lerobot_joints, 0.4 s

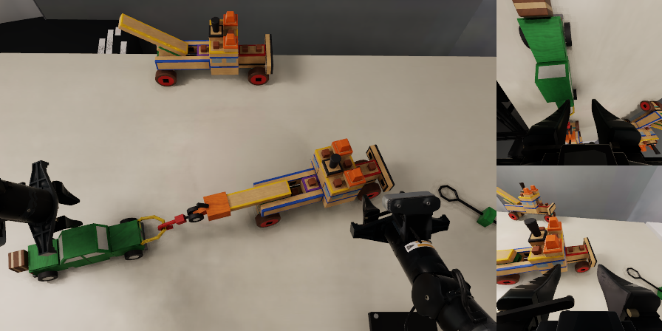R joints 14 64 -15 29 -12 -23, 286 -252 140, 84 8 -53, 9 -100 -1, 62. L joints 30 87 -54 -25 63 -67, 270 324 115, 18 -34 -92, 97 23 11, 37. Camera 9 5 865, 43 -1 -90, 0 -100 1
{"right_j1.pos": 14.2, "right_j2.pos": 64.0, "right_j3.pos": -15.0, "right_j4.pos": 29.1, "right_j5.pos": -11.8, "right_j6.pos": -22.8, "right_grip.pos": 62, "left_j1.pos": 29.7, "left_j2.pos": 87.2, "left_j3.pos": -53.8, "left_j4.pos": -24.8, "left_j5.pos": 62.5, "left_j6.pos": -67.1, "left_grip.pos": 37}

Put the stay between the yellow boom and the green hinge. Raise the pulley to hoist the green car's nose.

{"right_j1.pos": -14.8, "right_j2.pos": 72.8, "right_j3.pos": -18.3, "right_j4.pos": 10.6, "right_j5.pos": -9.1, "right_j6.pos": -7.5, "right_grip.pos": 33, "left_j1.pos": 8.5, "left_j2.pos": 86.5, "left_j3.pos": -51.1, "left_j4.pos": -40.3, "left_j5.pos": 56.4, "left_j6.pos": -79.5, "left_grip.pos": 37}
